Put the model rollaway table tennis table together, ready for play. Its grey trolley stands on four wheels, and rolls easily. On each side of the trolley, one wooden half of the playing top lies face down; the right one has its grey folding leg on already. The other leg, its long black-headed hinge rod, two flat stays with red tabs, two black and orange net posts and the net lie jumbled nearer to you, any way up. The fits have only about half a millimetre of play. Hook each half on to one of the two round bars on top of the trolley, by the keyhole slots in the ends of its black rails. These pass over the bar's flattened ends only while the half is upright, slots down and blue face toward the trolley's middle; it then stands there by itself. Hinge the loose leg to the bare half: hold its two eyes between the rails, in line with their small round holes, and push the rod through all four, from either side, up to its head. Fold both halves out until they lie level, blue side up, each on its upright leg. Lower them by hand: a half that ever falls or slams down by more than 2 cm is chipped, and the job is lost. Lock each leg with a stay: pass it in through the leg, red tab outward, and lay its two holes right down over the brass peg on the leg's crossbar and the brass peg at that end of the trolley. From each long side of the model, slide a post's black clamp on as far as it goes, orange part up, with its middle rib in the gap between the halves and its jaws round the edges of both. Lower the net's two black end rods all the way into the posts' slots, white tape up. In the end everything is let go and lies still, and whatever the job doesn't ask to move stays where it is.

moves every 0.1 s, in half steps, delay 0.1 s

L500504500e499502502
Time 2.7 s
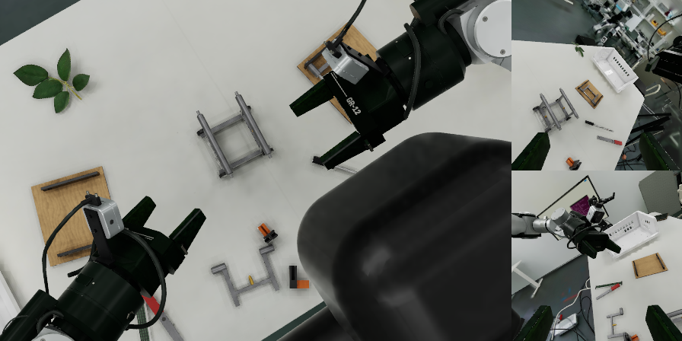C581 R514699293417523450466550580086e622693295 L471717272551535579576439478087e438673163

L504514498499506504500e499506504
L509528497498512511500e499512512
L515544496497516515500e498520518
L519558494495522518500e497524525
L521572490494528523500e496528531
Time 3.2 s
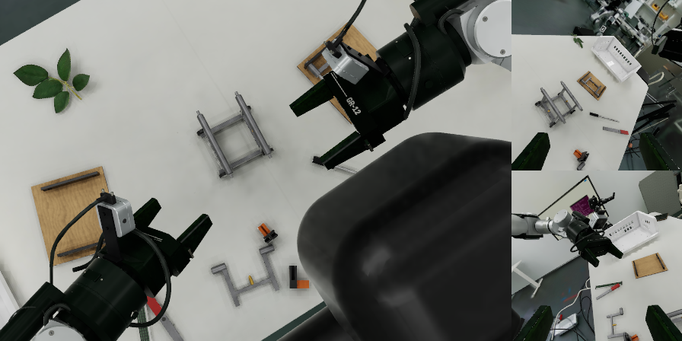C581 R514699293417523450466550580086e622693295 L473724271555541573579446471087e438676166

L521584487491532528500e496530538
L518598481489536531500e496532545
L513604477486540534500e494532552
L506612473483542539500e495530557
L494612469481544542500e495528564
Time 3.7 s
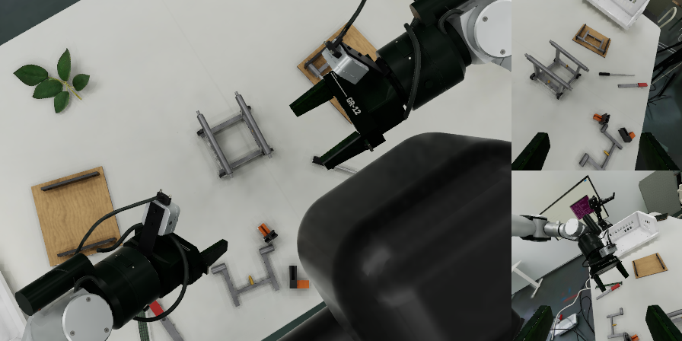C581 R514699293417523450466550580086e622693295 L477748265559565548579465450087e437683177

L479610466478546546500e497526568
L460604470476548549500e496522573
L443594473477548552500e499518577
L424578480477546555500e500510575
L408562486478544557500e501506573
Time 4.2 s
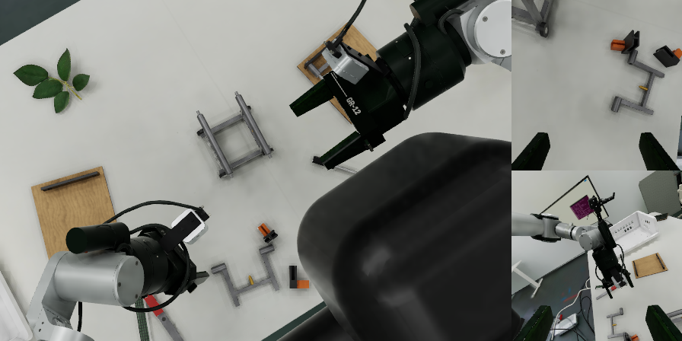C581 R514699293417523450466550580086e622693295 L466775257535593511564484425087e436688194

L397542498479540559500e502502572
L392522506480536557500e503498567
L392504516483532554500e504496561
L399492523485528550500e504494554
L413482525489524544500e504492547
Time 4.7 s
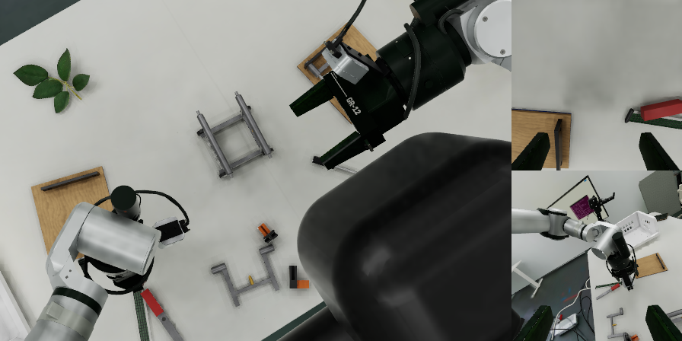C581 R514699293417523450466550580086e622693295 L439782257485598489541496409087e437689209

L428478524492520536500e502492536
L448480520495514528500e504494527
L471486514496508517500e503496517
L489494505498502506500e502498508
hold
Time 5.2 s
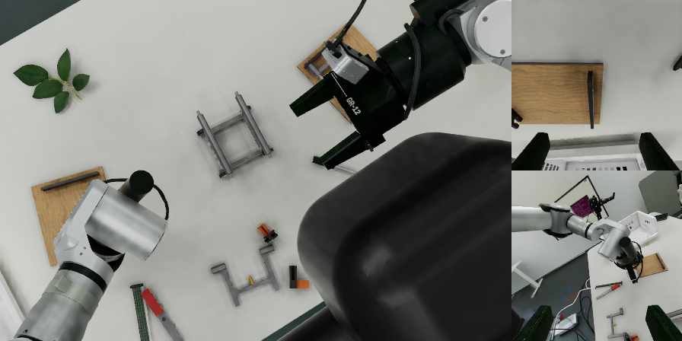C581 R514699293417523450466550580086e622693295 L425778261460591487530500405087e437687217

hold
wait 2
R498506499501498498500e499500502
R496524492502496494500e491502506
R493548485506492487500e485504511
R490572479509486480500e476506517
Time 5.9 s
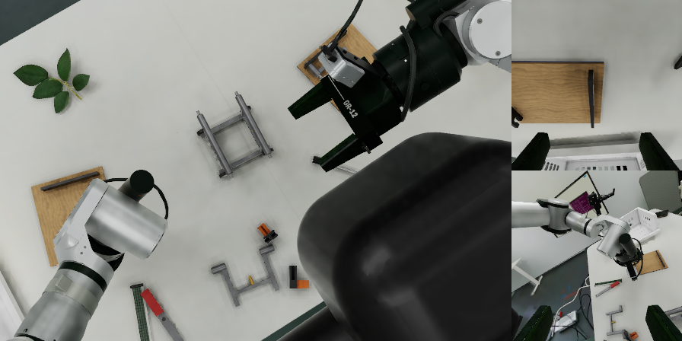C581 R514703292419527448466549580086e621693296 L425778261460591487530500405087e437687217

R491592474513482475500e466508525
R496610471518478471500e459508528
R505626467522474464500e455506530
R516636472528470459500e449504533
R531642483532468457500e445502535
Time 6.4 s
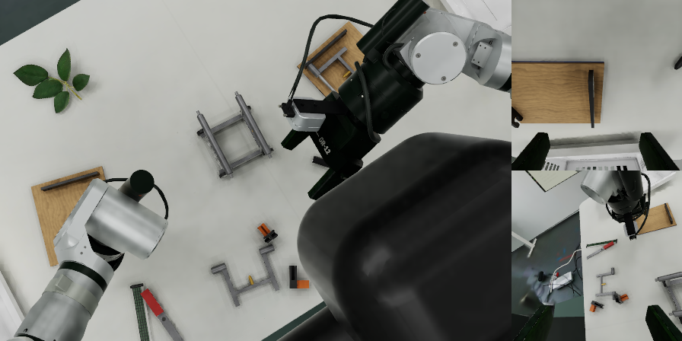C581 R514731286440556442464546581086e612695302 L425778261460591487530500405087e437687217

R546642497537466453500e445498535
R559638516543464452500e442494535
R569626540549464453500e443490534
R577612565553464454500e447486532
R579592586555466455500e448484530
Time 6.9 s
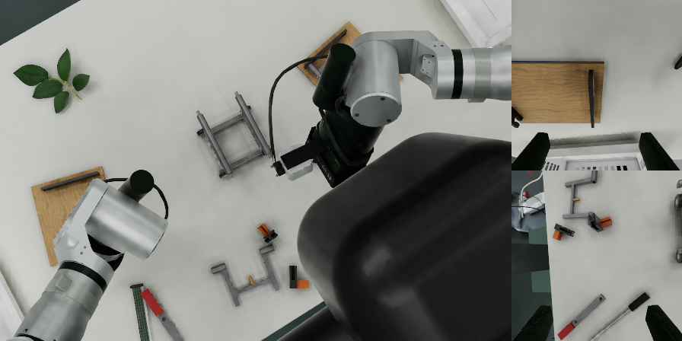C581 R529766291488591461455530584086e598693311 L425778261460591487530500405087e437687217

R574568604554468460500e450482527
R567544614554468464500e454480524
R556524616553472468500e459480521
R542506609547476474500e464482517
R530496594539480478500e471484514
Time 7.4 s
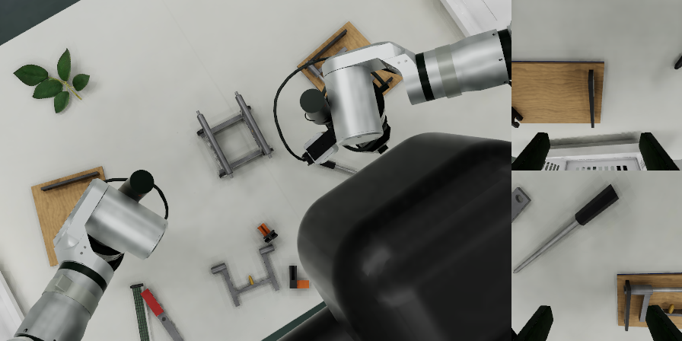C581 R547779318524597509439507579086e588689317 L425778261460591487530500405087e437687217

R519492571529486486500e479488510
R511494541516492491500e487492505
R505496518508496496500e493498503
R501498506
hold
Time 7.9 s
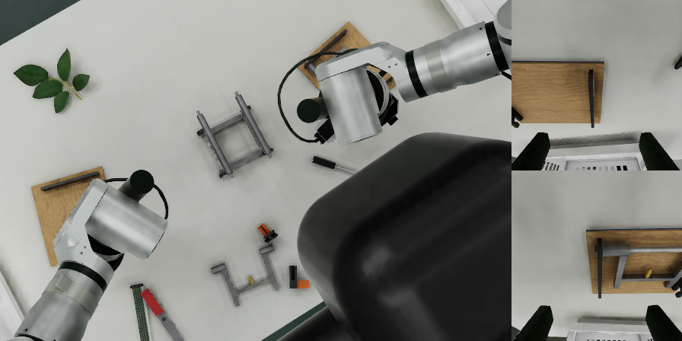C581 R551778331531591529433500574086e584687319 L425778261460591487530500405087e437687217

hold
hold
R500504500500500500460 L499504502500500500460
R501508503500500500460 L497508501500500500460
R502512504500500500460 L497512501500500500460
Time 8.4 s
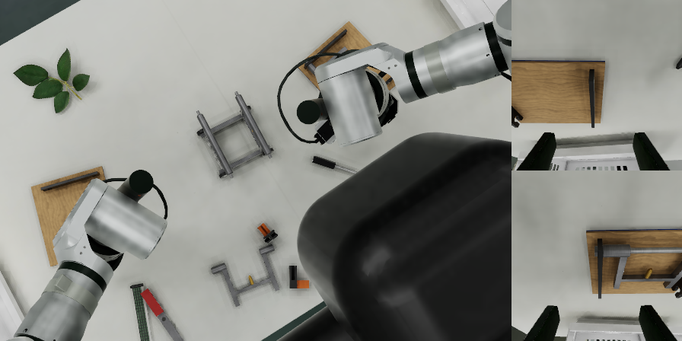C581 R550778331531590529433500574064e584687318 L424778261459591487530500405065e438687217

R503514502500500500460 L497516501500502500469
R504514501498500499470 L498518499498502499481
R506514502498500499485 L497518498498500499492
R505514503 L498516499
R506516502 L499516497
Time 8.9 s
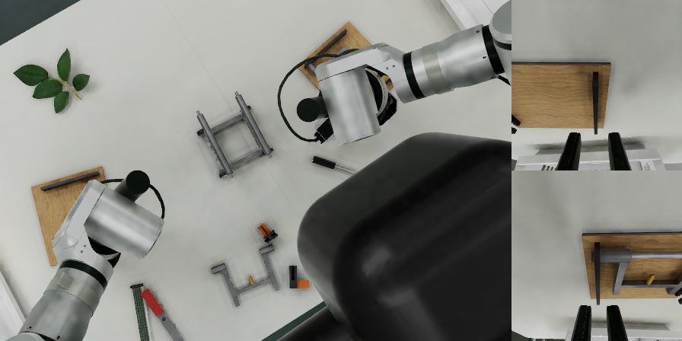C581 R551781332531591529433500574012e583688318 L422782262459590488529500404025e439689218

R504516501 L499520497
R504516501 L497524498
R505516503 L495528497
R505518503 L495530497
R506514502 L498524496
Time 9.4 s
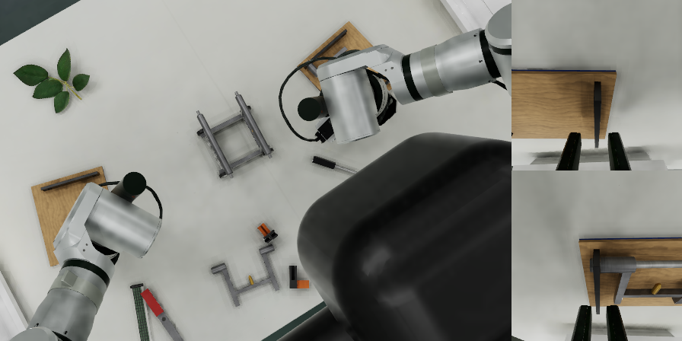C581 R552785333531591529433500574012e582690317 L421787261459591488530500404024e441691220

R506518502 L501516496
R507524505 L502512497e500496510
R506524502 L502512497e500496510
R506518499 L500504500
R504516501
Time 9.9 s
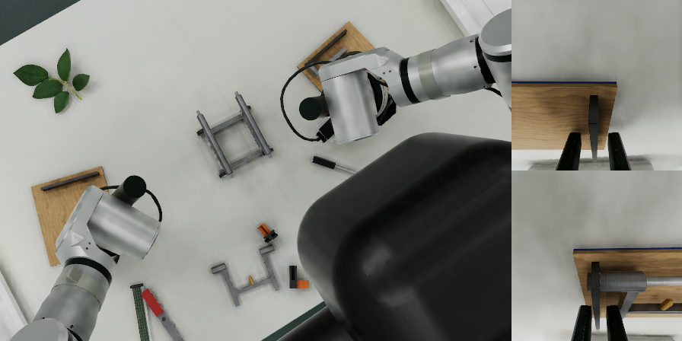C581 R552789333531591529433500574012e581692315 L420790261459590488529500404024e442691221

R504510501500500500489 L503502502500500500476
R503504499500500500489 L504502501500500500476
L504502501500500500488
hold
hold
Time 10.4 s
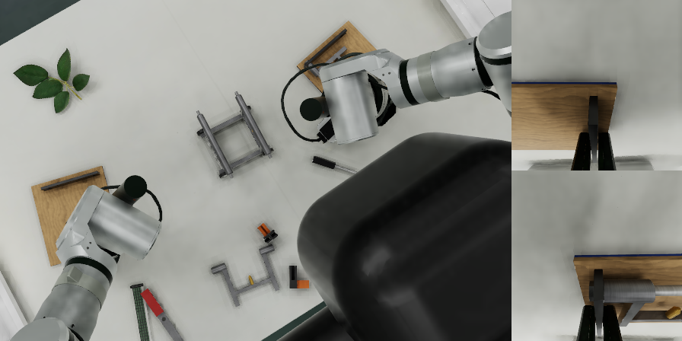C581 R553791334531591529433500574005e581692315 L420790261459590488530500404005e442691221

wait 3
R501490498 L500488500
R501480498 L500476500
R501482503 L494478498
R498480506 L493478500
R498474503 L494472501
R498474503 L493470503
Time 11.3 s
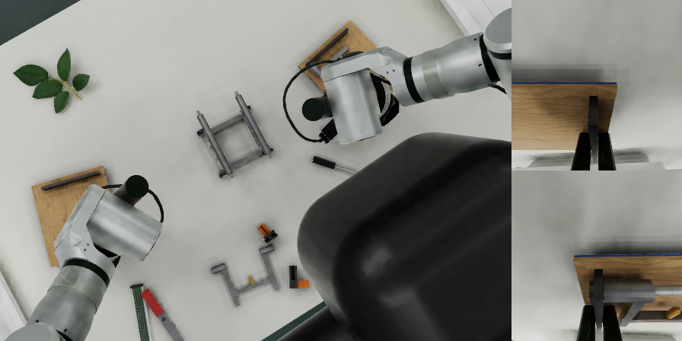C581 R553787333532591528432500574005e583691316 L421786260459591487529500404005e440689220

R497478505 L493474503
R497480505 L494478501
R497486505 L494486501
R498492503 L494492501e493488503
R498496503 L494496501e495490504
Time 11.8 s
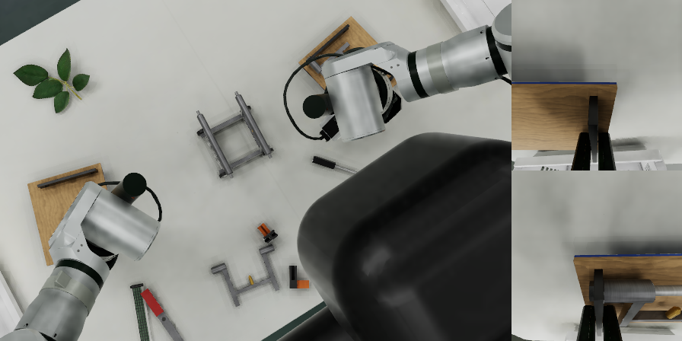C581 R553784333531591528432500574005e584689317 L421782261460591488529500404005e438687219

R498498503 L493496500
R498498503 L494496498
R498496503 L494496498
R498498503 L496498499
hold
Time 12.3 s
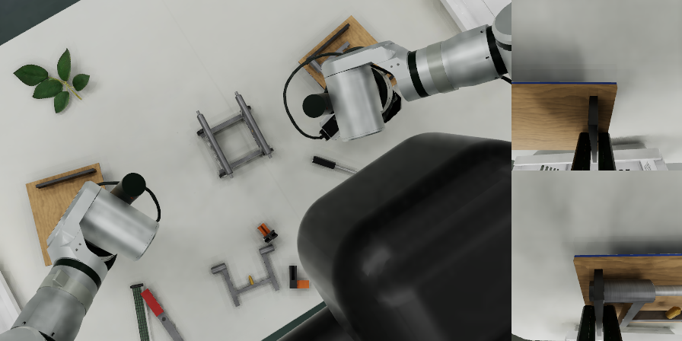C581 R553783333531591528433500574005e584688318 L421782261459590488529500404005e437686219

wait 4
R497492498501500506496 L494494498513498499496
R491484496503502509496 L487490494523496499496
R488478497504502512496 L483486489527496499496
R489476495504502512496 L486486493533496498496
R494482498502502508496 L492492494523498499496
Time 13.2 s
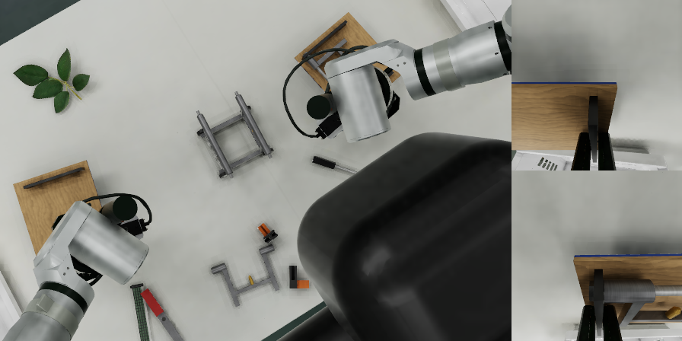C581 R551780333525592530434494575005e587687319 L418779261460592502532517407005e433683211

R494484498500502510496 L496492499521496497496
R489480498501504513496 L500490514531496494496
R492484497503502509496 L497492508522498496496
R489486498502502511496 L502494508521498495496
R485484497503502514496 L505490521530498491496
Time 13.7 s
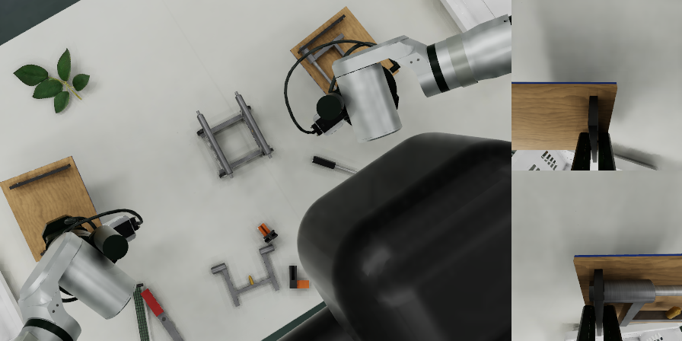C581 R548775332517593531436487576005e591684320 L417777262462590521536535414005e430680201

R488486499502502511496 L504492512522498493496
R488486497500502510496 L508494510520500492496
R485484497501502513496 L513490521527500489496
R486486500501502513496 L509492516521500490496
R487490498501502513496 L513492513518500491496
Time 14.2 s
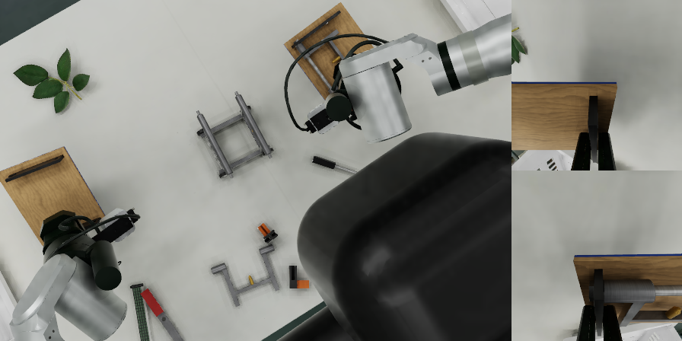C581 R544771332508594532440479577005e594682321 L418774268469586541540551424005e430679194

R484488499501502513496 L516490519520500489496
R485488497499502512496 L516490516518502488496
R484488499501502513496 L518490517518502488496
R482488498500502514496 L518490517518502488496
R483490496500502514496 L520490516515502489496
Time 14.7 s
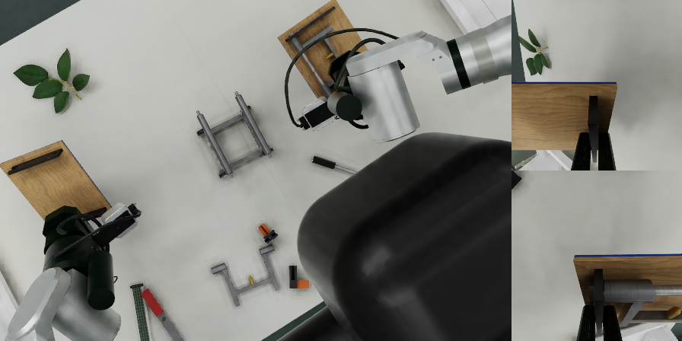C581 R539768332497595532444472578005e597680321 L422771273478580556545559433005e431680190

R485490497501502513496 L521490515513502487496
R485490494498502513496 L526490515515504486496
R483488496498502513496 L524490514513504487496
R482488498498502513496 L523492513511504488496
R482490495498502513496 L524492514511504488496
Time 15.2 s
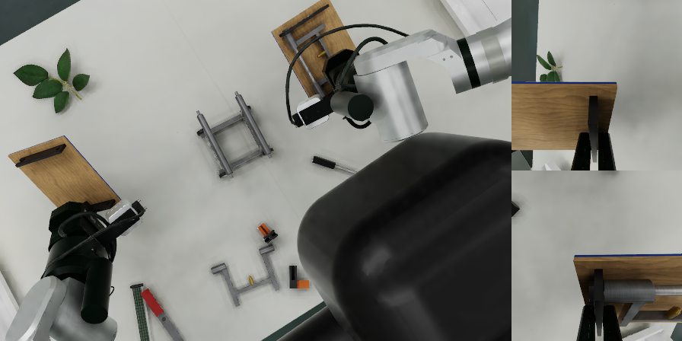C581 R535765331486594532449466579005e600679321 L428768277489574566550561439005e432680187

R483490496498502513496 L525492513511504488496
R483490496498500513496 L526492511509504487496
R482490495498500513496 L528492512509504487496
R482492495498500513496 L526492511509504487496
R483492493497500515496 L526492511507504486496
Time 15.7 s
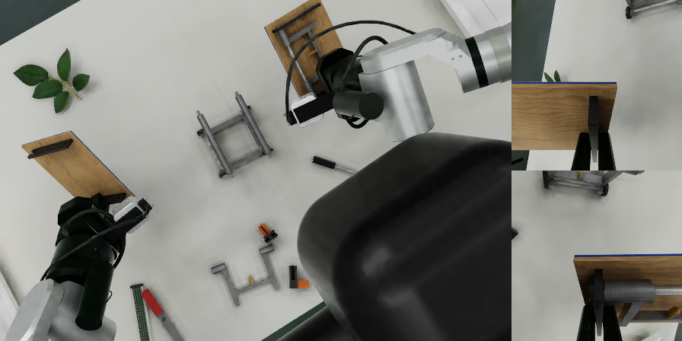C581 R529762330475592530454461580005e602679320 L434766280499569573555561443005e432681186

R483490493497502515496 L526492511507506486496
R483492493497502512496 L528492509506506487496
R481492492497500512496 L526494508503504488496
R481492492495500514496 L529492508503506488496
R482492490495500514496 L526492508505506489496
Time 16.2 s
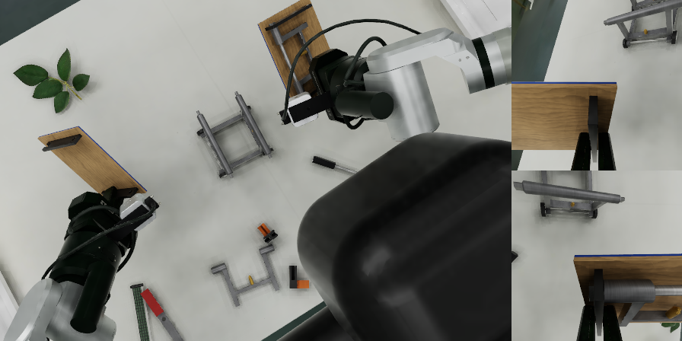C581 R524760328464589528459459581005e604679319 L440763283511564576559557444005e432681187

R482494490495500514496 L525494505503506488496
R482494490495500514496 L530494506503506488496
R484494491494500513496 L529492508503508488496
R482494490494498513496 L529494508502508487496
R482494490493498514496 L527494506501508488496
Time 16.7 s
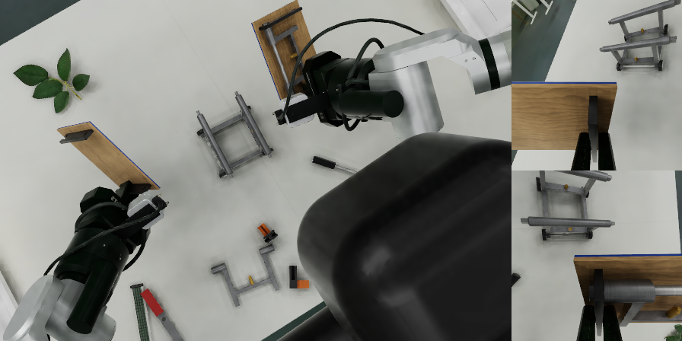C581 R519758326454585523464458583005e606679318 L447761285522559578562553442005e431680190

R485496490494500513496 L528494505501506488496
R485496490492500512496 L528494505501506488496
R483496486491498513496 L529494503502508487496
R483496489494498513496 L529494503501508488496
R486498488492498512496 L531496504499508487496
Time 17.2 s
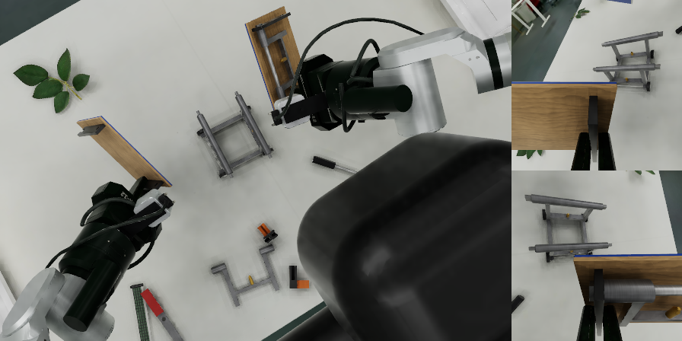C581 R514757323443581517468459585005e607680318 L454759286533555577564547439005e430678194

R484496484491498513496 L533496505499510487496
R484496484491498513496 L531496504498510489496
R487496484489498512496 L532496503498508489496
R485496483489496512496 L534496504499510487496
R487498484490496510496 L534496504496510488496
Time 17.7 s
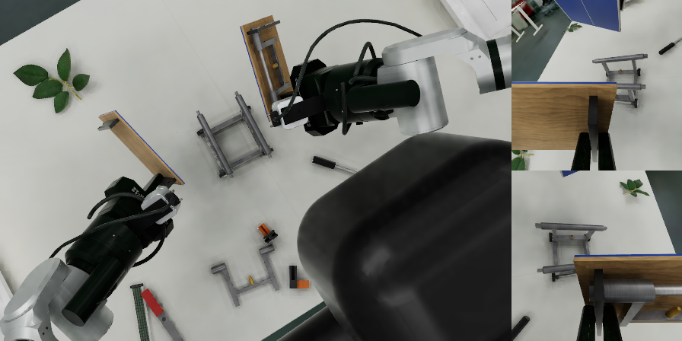C581 R510755320434574509471463588005e608680317 L461758287544552573564539434005e429677199

R490500483489496509496 L532496503495510489496
R487496479488494511496 L535496502496510488496
R488496482488494511496 L533498501496510488496
R490498483488494511496 L533498501495510489496
R491498482488494511496 L533498501495512489496
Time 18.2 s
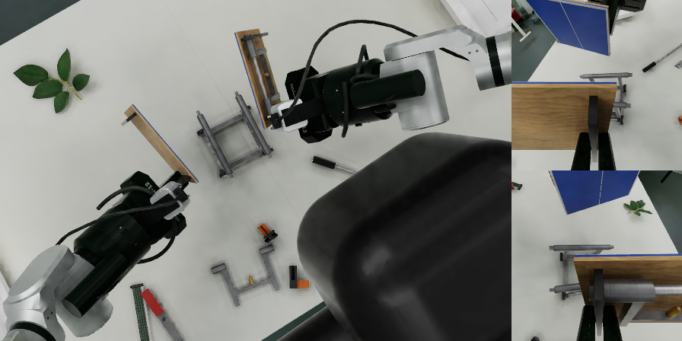C581 R506754315426568499470469590005e607679318 L468756288555549568563529428005e428676205

R492498480487494508496 L533498501495512489496
R493498478487494508496 L532498503492512490496
R492496480486492510496 L535498502492512490496
R495498479486492510496 L533498501492512490496
R498500482485490507496 L532500503492512490496
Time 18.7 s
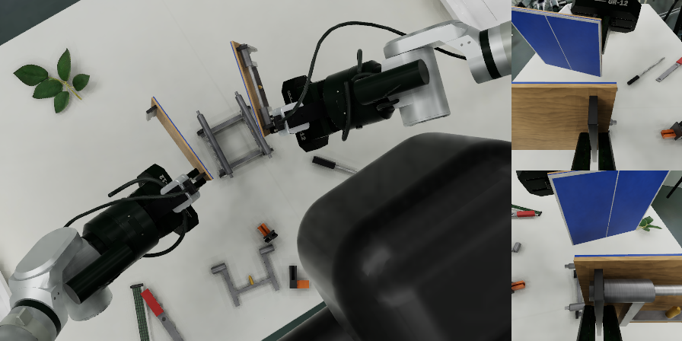C581 R504753310421559486468478592005e603676321 L476755288565547559558519421005e429675213

R499502477484490506496 L533500505492512490496
R496500481487490505497 L532500507492510490496
R497502479484490506496 L527500506491510492496
R501506481485488504496 L524502507492510494496
R501508484488490504496 L523502509493508495496
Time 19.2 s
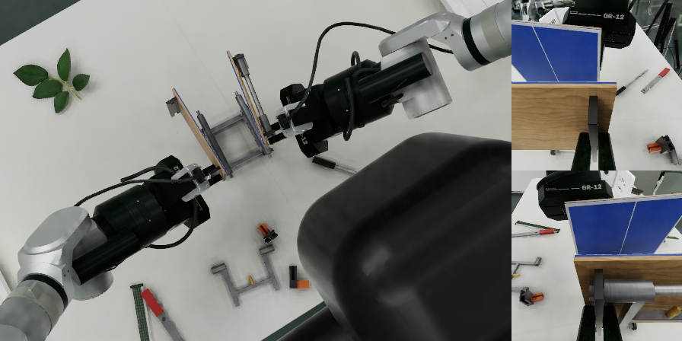C581 R503753305419551472461490592005e594671326 L482755290574545550553508416005e431675220

R500506486489490505496 L522502507493508495496
R502504489493494503496 L513502502495506497496
R503508492494496501496e499514494 L511504502e508514503
R501512491492496502496e500520493 L512508501497504498496e509518501
R501514491492496502496 L514508505498504496496
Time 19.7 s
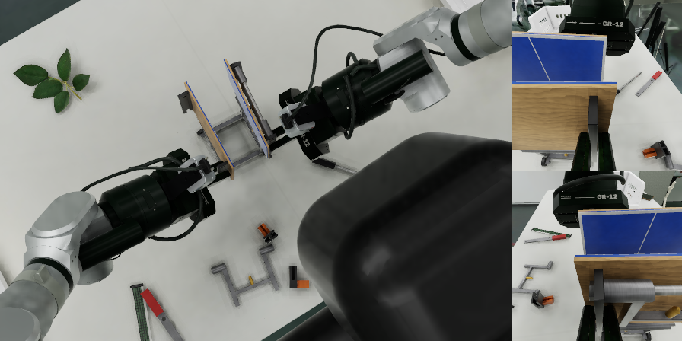C581 R503754302420547463456496590005e589671326 L485755291577545545549502413005e433676224

R501512491493494500496 L512508503498504496496
R503510492494494501496 L511506502
R501510496e505516493 L507508500
R501510496e511518491 L507510497
R502510497 L505512496
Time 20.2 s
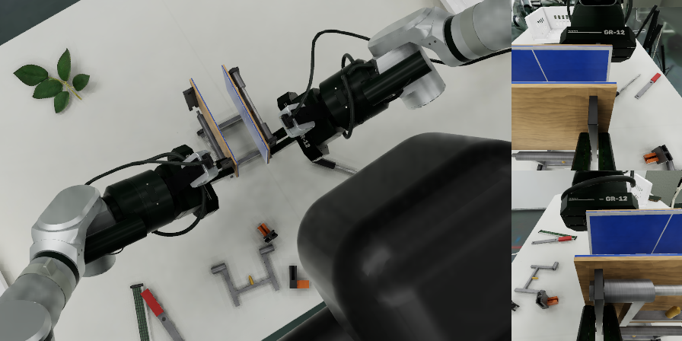C581 R503757301421544458453499588005e588675325 L487757293579544543548501412005e435679226

R502510497 L505510496
R502510497 L505510496
R501508496 L507510497
R501506496 L507510497
R501506496 L505510496
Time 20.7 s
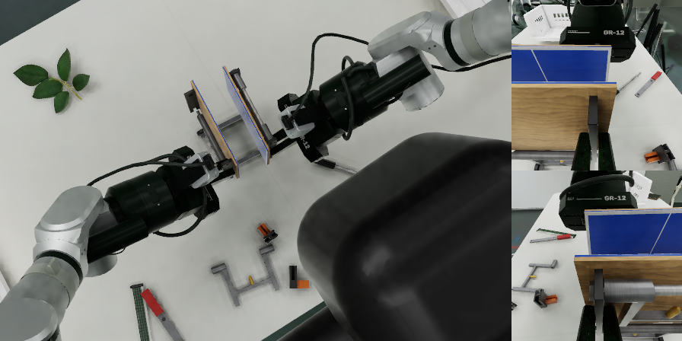C581 R504759301420544459454500589005e588677324 L487759293579544543548500412005e437680226

R501506498 L504508498
R502508497e507514493 L504508498
R502508497e510514492 L504508498
R501508498 L504508498
R501508498 L506508499
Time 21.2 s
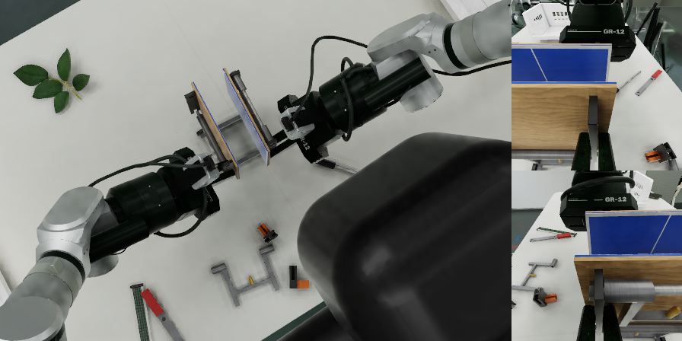C581 R504760301421544458453499588005e589679323 L487760292579544543548500412005e438682227

R501506496 L506506499
R501504496 L506504499
R501500496 L504502498
R502500497 L504500498
R502500497 L504500498
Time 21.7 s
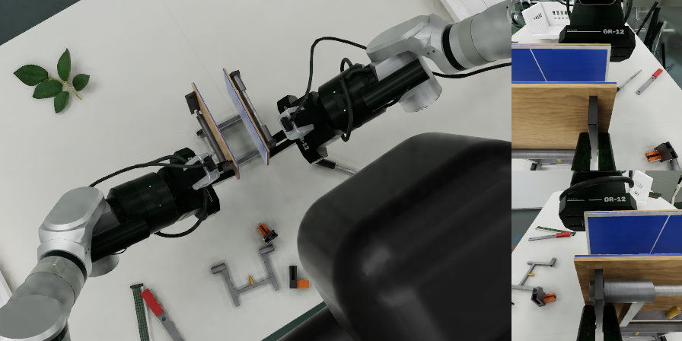C581 R503761301420544458453499588005e588680323 L487761292579544543548500412005e438682227

L504500498e502508494
L504500498
hold
hold
hold
hold
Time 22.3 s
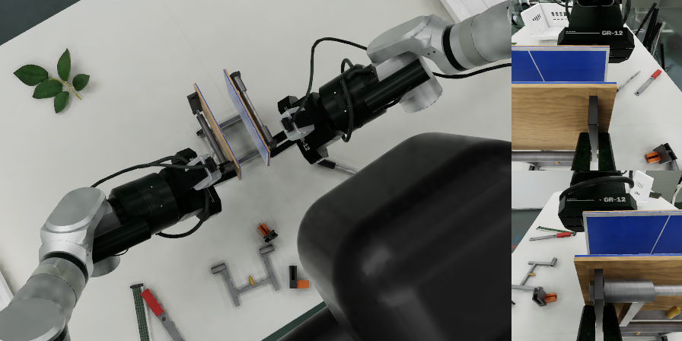C581 R504761301421544458453500588005e589680322 L487761292579544543547500412005e438683226

hold
hold
R498502499
R497506498
R497506501
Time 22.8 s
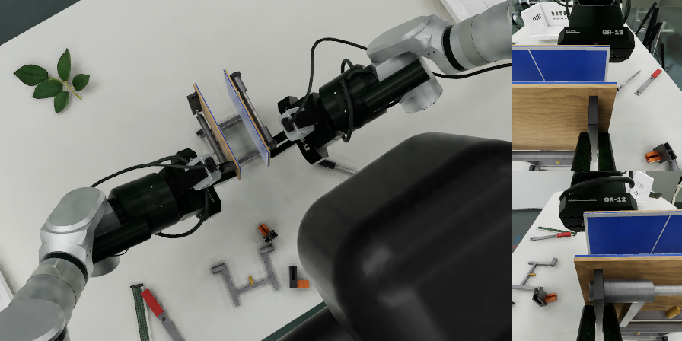C581 R504761301421544458453500588005e589680322 L487761292579544543547500412005e438683226

R497506501
R498506499
R499508497
R500508500
R499510502
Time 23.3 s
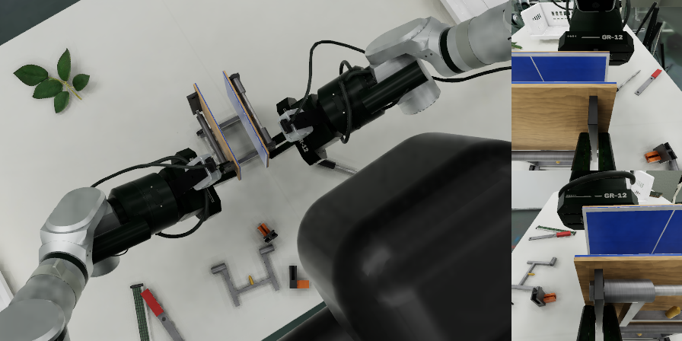C581 R503763301420544458453500588005e588681322 L487761292579544543547500412005e438683226

R498508499
R499508497
R500508500
R500506500
hold
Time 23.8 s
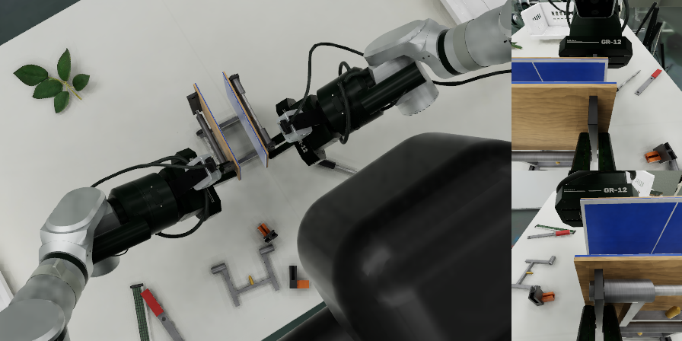C581 R503764301420544458453500588005e587683321 L487761292579544543547500412005e438683226

hold
hold
R500504500 L500504500498502499496
R500506500 L500506500
R500508500 L503506499
R501508498 L503506499
